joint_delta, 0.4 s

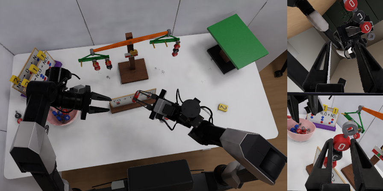R joints 42 98 -43 -55 14 -19, 312 -2 258, 57 82 -2, 79 -54 29, 23. L joints -12 117 -113 80 -68 -53, 300 111 247, -16 -92 -37, 69 -37 62, 38. Camera 84 16 944, 32 -5 -95, -15 -99 0

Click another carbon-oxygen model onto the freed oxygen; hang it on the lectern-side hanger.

R488527373684225533477 L613462567488610855501
